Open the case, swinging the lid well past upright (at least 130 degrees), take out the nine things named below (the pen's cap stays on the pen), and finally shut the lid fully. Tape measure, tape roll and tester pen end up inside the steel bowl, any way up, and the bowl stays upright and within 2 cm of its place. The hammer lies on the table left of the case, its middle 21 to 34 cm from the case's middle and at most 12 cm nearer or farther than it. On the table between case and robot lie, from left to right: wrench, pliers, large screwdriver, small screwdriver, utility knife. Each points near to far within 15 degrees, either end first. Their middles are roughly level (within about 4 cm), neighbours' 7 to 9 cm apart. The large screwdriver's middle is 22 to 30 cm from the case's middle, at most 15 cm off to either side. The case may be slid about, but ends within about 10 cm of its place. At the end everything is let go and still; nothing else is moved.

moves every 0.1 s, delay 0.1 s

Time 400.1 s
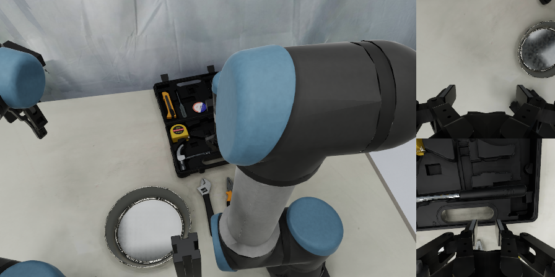C553 R520705394505600506597494522026 L406640359500600497588499452085

R489497621506498505500
R489498621506498505500
R489498622506498505500
R490499615506498504500
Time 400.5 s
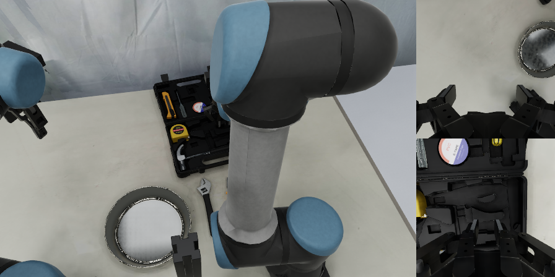C553 R517704423501599510597497523024 L406640359500600497588499452085

R491499608506498504500
R493500587505499503500
R494500568504499503500
R496500544
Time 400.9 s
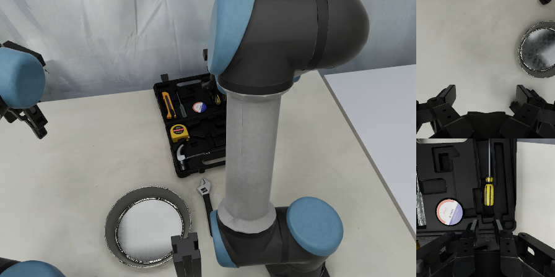C553 R514704448497599515597499524024 L406640359500600497588499452085

R498500526
R499501514
R500501507
R500501504
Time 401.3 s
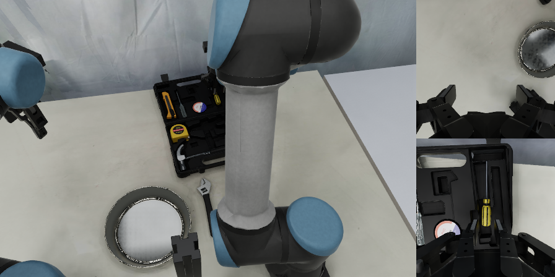C553 R513704456496598517597500525024 L406640359500600497588499452085

R500501502
hold
hold
hold
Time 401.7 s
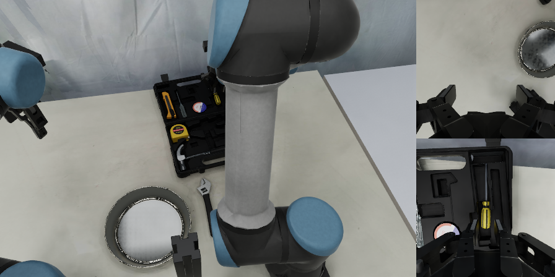C553 R513704457495598517597500525024 L406640359500600497588499452085

hold
R500505499
R500510499
R499521498
R499530498
R499531498
R499530498
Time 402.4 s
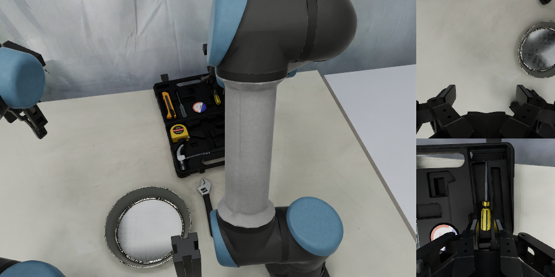C553 R513708457495598517597500525024 L406640359500600497588499452085

R499525498
R499521498
R499515498
R499510498
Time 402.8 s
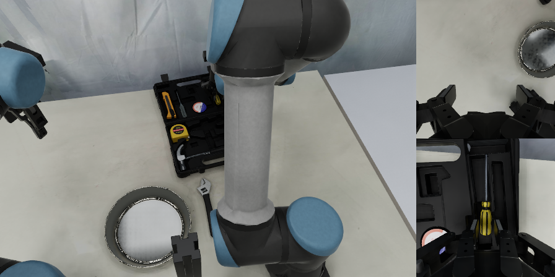C553 R513714457495598517597500525024 L406640359500600497588499452085

R499506498
R499503498
R499502498
hold
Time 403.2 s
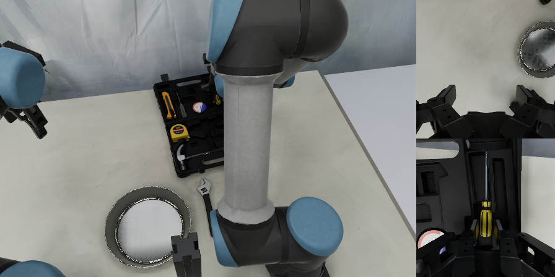C553 R513716457495598517597500525024 L406640359500600497588499452085

hold
hold
hold
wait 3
R501500500499500499476
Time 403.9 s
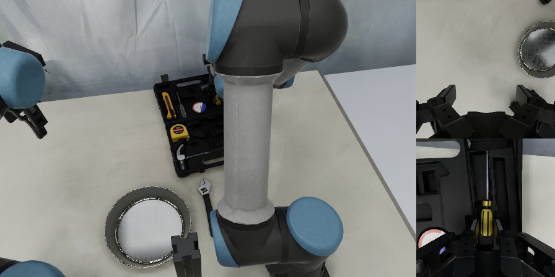C553 R513716456495598517597500525024 L406640359500600497588499452085

R501500501499500499476
R501500501500500500476
hold
R500500500500500500484
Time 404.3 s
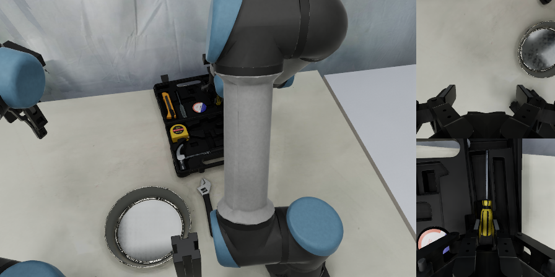C553 R513716456496599516597500525017 L406640359500600497588499452085

R500500500500500500484
R500500500500500500484
hold
R500495500
R500490501
R500478500
R500466501
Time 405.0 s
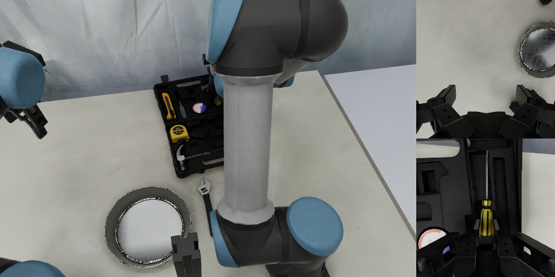C553 R513716456496599515597500525017 L406640359500600497588499452085

R506460491500488498490
R512458481500476496490
R523465463498455493490
R533475448497439491490
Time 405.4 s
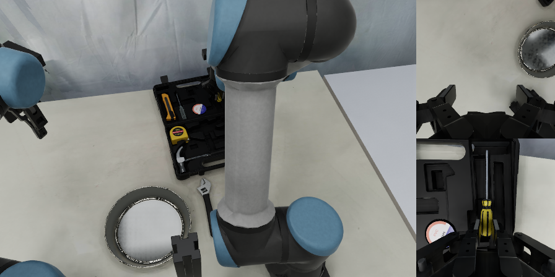C553 R514708453496599514594499533017 L406640359500600497588499452085

R540484436496426490490
R545491428495418491490
R547495424494413492490
R549497420493410493490
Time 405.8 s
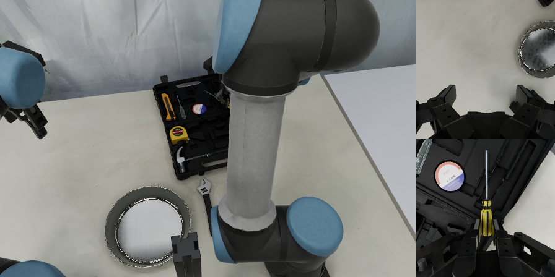C553 R522704439497600508563495577017 L406640359500600497588499452085

R550498417493406495490
R552499413492402496490
R554499409491398498490
R556500406491394500490
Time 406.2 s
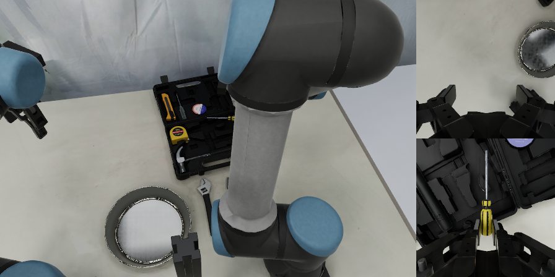C553 R532704423499600502506498600017 L406640359500600497588499452085

R557500402490390502490
R559501398489386504490
R561504394488383507490
R563506390487379509490
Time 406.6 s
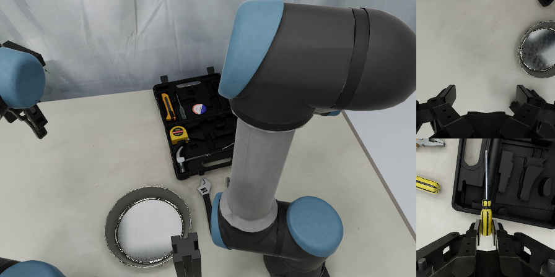C553 R542704408500600495447504585017 L406640359500600497588499452085

R560516395488384510490
R556526400488390511490
R547534415489406510490
R538541430491423509490
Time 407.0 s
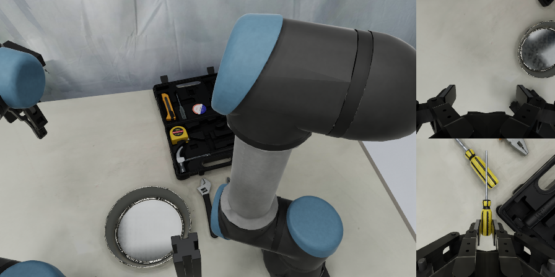C553 R551705392502599489409506541017 L406640359500600497588499452085

R529541445493439508490
R520539460495455506490
R513529475497471504490
R507518487499484502490
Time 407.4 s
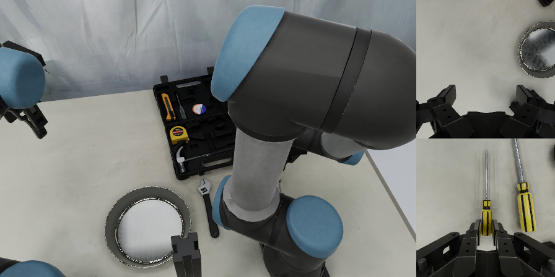C553 R558714379503599483400501492017 L406640359500600497588499452085

R505509495500493501490
R503504499500497500490
R503501500
R502500501
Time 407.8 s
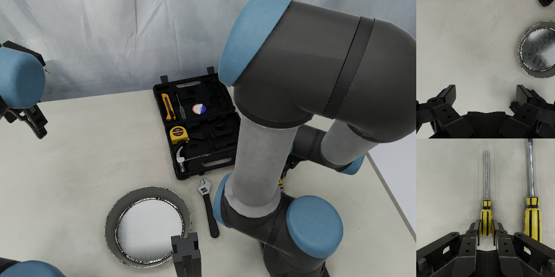C553 R559717377503598482402500482017 L406640359500600497588499452085

R502500501
R502500501
R502500501
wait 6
R501499501501500500514
R501499501501500500513
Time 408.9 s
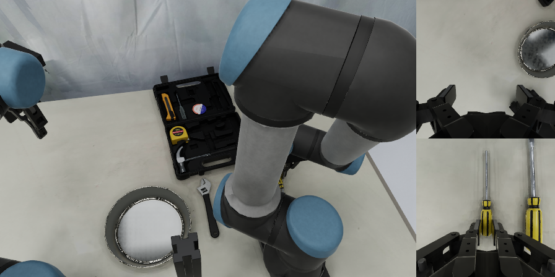C553 R559717377503598482402500482017 L406640359500600497588499452085

R501499501501500500513
R501499501500500500513
R501499501500501500505
R501499501
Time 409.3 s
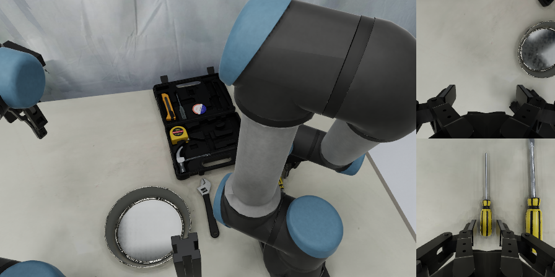C553 R559718377503598482402500482030 L406640359500600497588499452085

R501499502
R501499502
R501499502
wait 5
R500493499
R500486499
R494474504
R489464509500499500500
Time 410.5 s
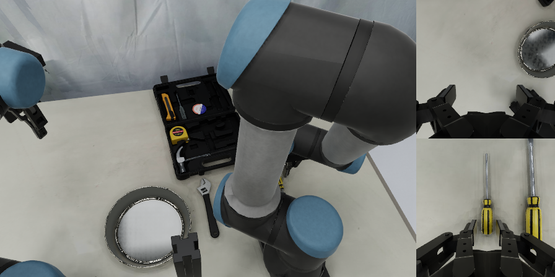C553 R559716377503598483402500483029 L406640359500600497588499452085

R470464524
R452467538500497500500
R435476552500497500500
R422484562500496500500
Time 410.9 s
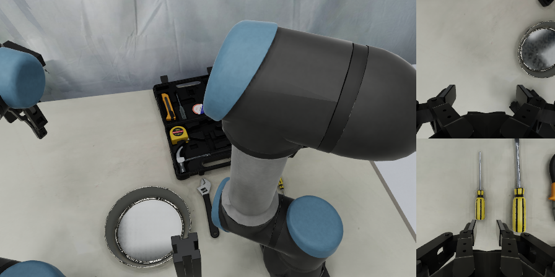C553 R554708382503598483402500482029 L406640359500600497588499452085

R414491568500496500500
R409496571500496500500
R406498572500496500500
R405500572500496500500
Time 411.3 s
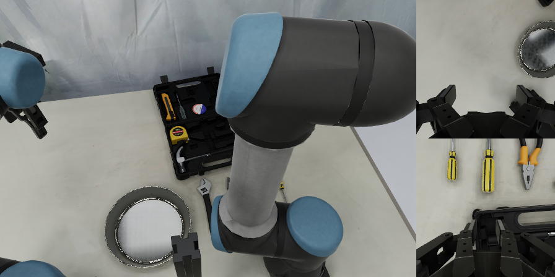C553 R535704398503599483402500479029 L406640359500600497588499452085

R405500572500496500500
R405501572500496500500
R405501572499496500500
R405501572499496500500
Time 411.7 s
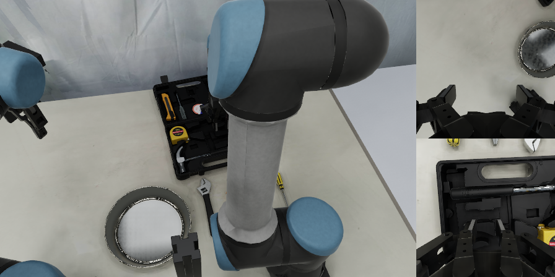C553 R513704416504599484403500476029 L406640359500600497588499452085

R405501572499496500500
R406501572499496499500
R411502567499496499500
R417502563500496499500
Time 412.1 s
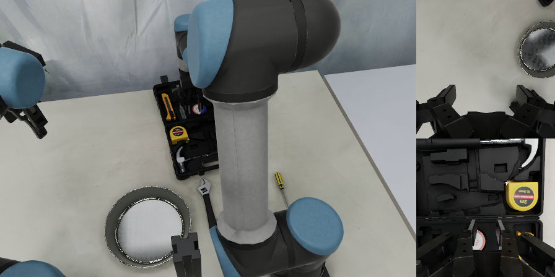C553 R490703434504599484404500473029 L406640359500600497588499452085

R433503550
R447503538
R465503524
R478504513
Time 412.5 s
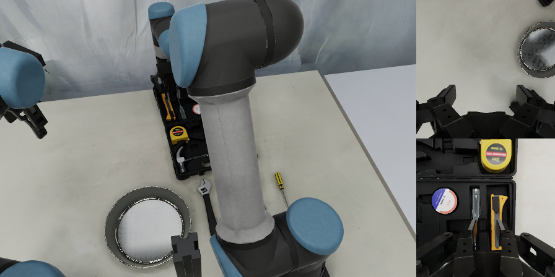C553 R473703447505599484404501471029 L406640359500600497588499452085

R488504506
R494504502
R496504500
R498504499
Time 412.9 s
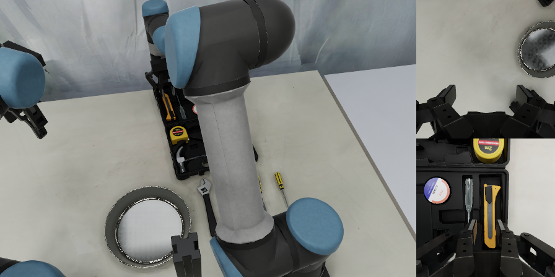C553 R470703450505599484404501470029 L406640359500600497588499452085

R498503498
R499503499
hold
hold
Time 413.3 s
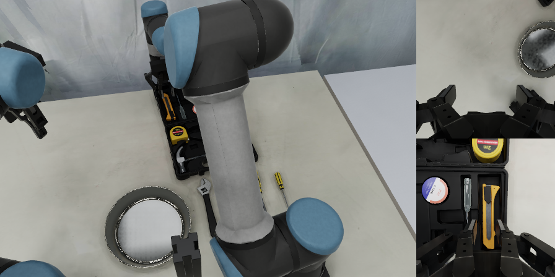C553 R469704450506599484405501470029 L406640359500600497588499452085

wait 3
R500507497
R500515494499500501500
R500524492
R500531491
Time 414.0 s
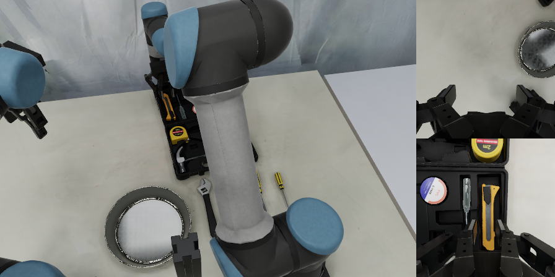C553 R469705449506598484405500470029 L406640359500600497588499452085

R501531493
R501529495
R501521496
R501514497
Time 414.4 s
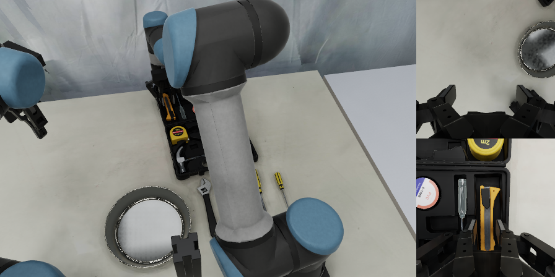C553 R469712448505598483405500470029 L406640359500600497588499452085

R500508498
R500505498
R500503499
R500502499
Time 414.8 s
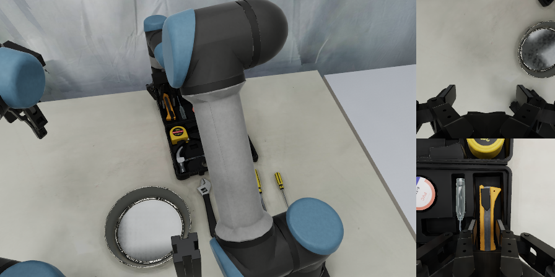C553 R469714448505598483405500470029 L406640359500600497588499452085

hold
hold
hold
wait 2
R500500500500500500471
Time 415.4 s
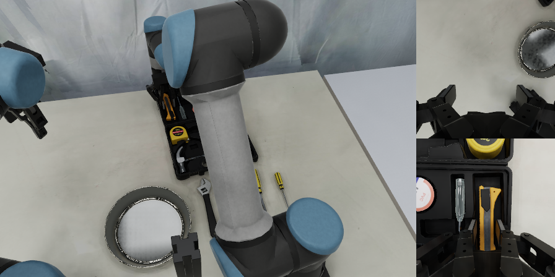C553 R469715447505598483405500470029 L406640359500600497588499452085

R500500500500500500471
R500500500500500500471
R500500500500500500472
R500500500500500500479
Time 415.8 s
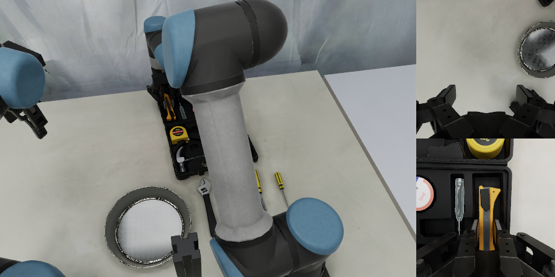C553 R469715447505598483405500470021 L406640359500600497588499452085

R500500500500500500479
R500495500500500500479
R500490500
R501478500
R501467500
R513462492
R524460485
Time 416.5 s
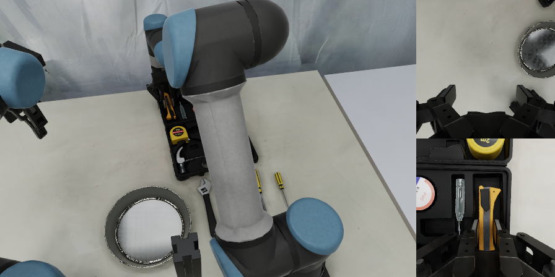C553 R469712447505598482405500470021 L406640359500600497588499452085

R546468471
R564476458500501500490
R578485448
R587491442500502500490
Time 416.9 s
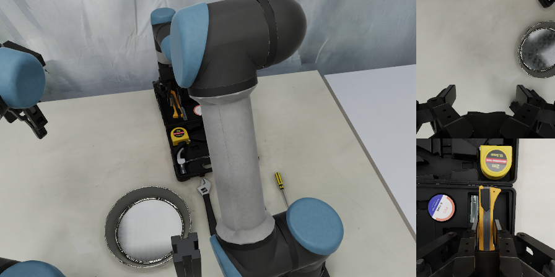C553 R478704440505598482405499470021 L406640359500600497588499452085

R591495438
R594497437500503500490
R594498436
R595499435499503500490
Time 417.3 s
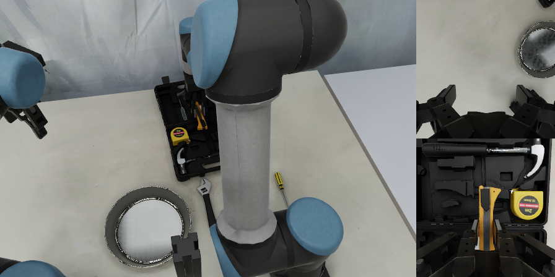C553 R500703426505598481404499471021 L406640359500600497588499452085

R595499435
R595499435
R594500435500502499490
R594500434
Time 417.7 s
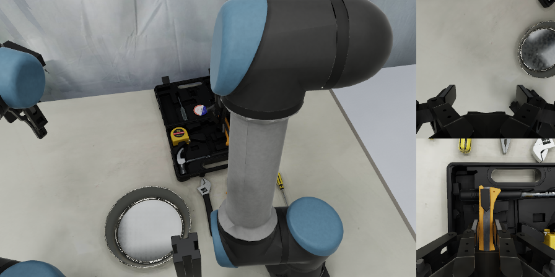C553 R523704411504598480404499473021 L406640359500600497588499452085

R594500434500502499490
R594500434
R594500434499502499490
R594501434
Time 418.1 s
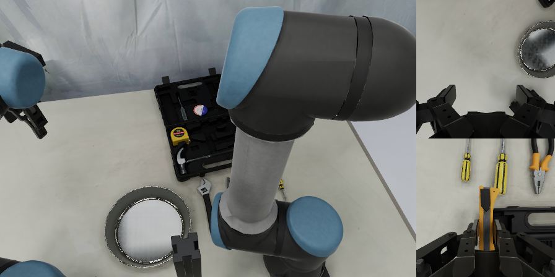C553 R546704395505598479403499474021 L406640359500600497588499452085

R593504434499502499490
R592506435
R579517443
R566526452499502499490
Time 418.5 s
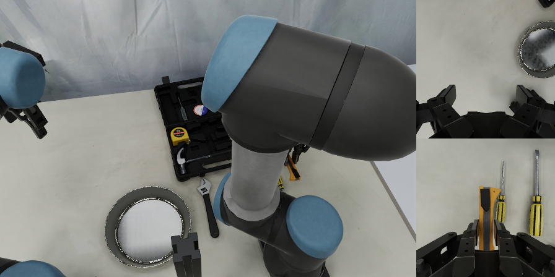C553 R568705380505598478403499475021 L406640359500600497588499452085

R545533467
R529536479
R516533488
R508528493
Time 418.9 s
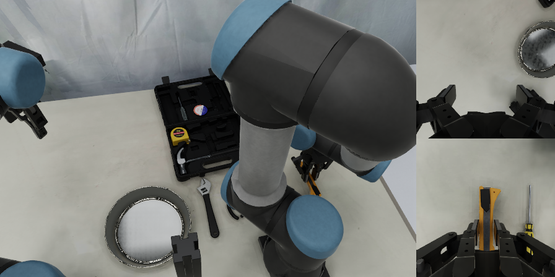C553 R581712371505597478403499477021 L406640359500600497588499452085

R504519496
R502512498
R502506499
R502503500
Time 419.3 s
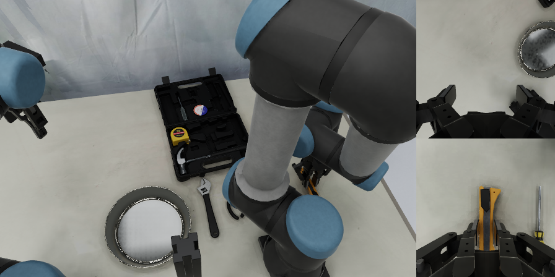C553 R582717370505597477403499477021 L406640359500600497588499452085

R502501500
hold
hold
hold
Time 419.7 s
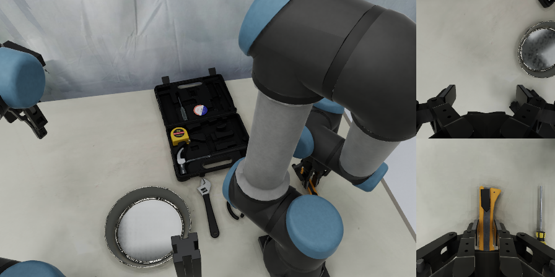C553 R582718370505597477403500477021 L406640359500600497588499452085

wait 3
R500500500500500500514
R500500500500500500511
R500500500500500500511
R500500500500500500511
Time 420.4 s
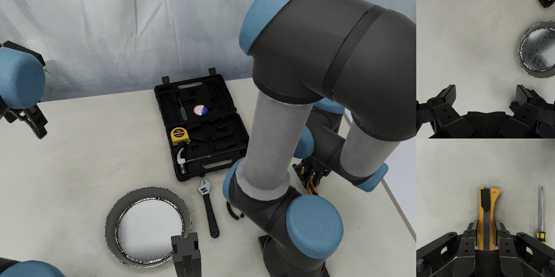C553 R583718370505597477403500477024 L406640359500600497588499452085

R500500500500500500505
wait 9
R500492500
R500485500
R494473503501505499500
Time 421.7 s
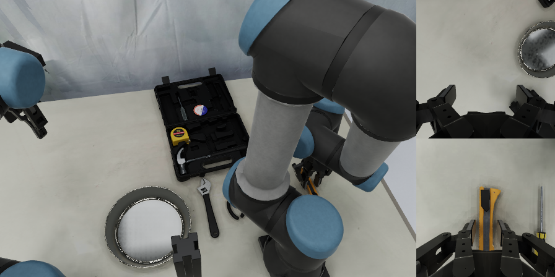C553 R582718369505597477403500477032 L406640359500600497588499452085

R489462506502510498500
R468462516504527495529
R449465525506543492529
R432474533507557489529
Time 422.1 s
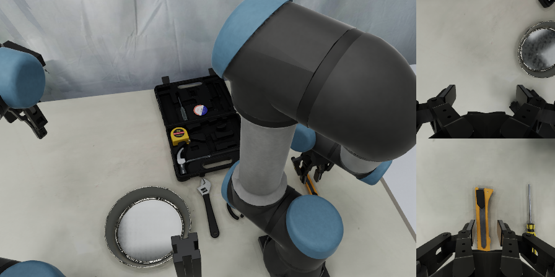C553 R579710371505597478401502486033 L406640359500600497588499452085

R438483529506552490528
R432489532506558490513
R442494527505548492500
R436496530506554492500
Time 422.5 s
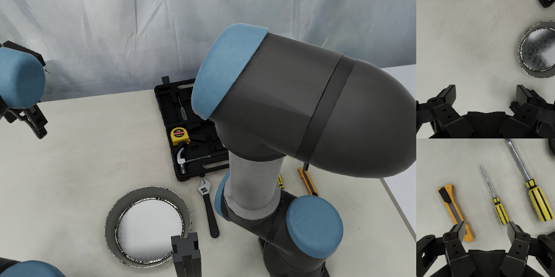C553 R565706378504598481405509529061 L406640359500600497588499452085

R446498525505545493500
R439498529506552493500
R449499524505543494500
R440498529505551493500
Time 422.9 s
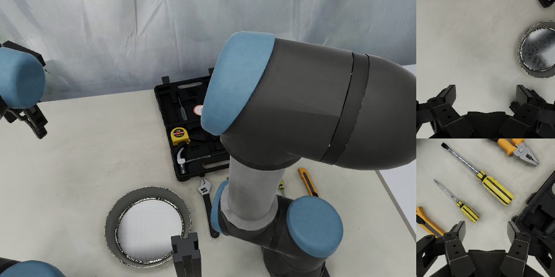C553 R551705384503599484426513566061 L406640359500600497588499452085

R449499524504542495500
R439499529505551494500
R449499524504542496500
R439499529505551495500
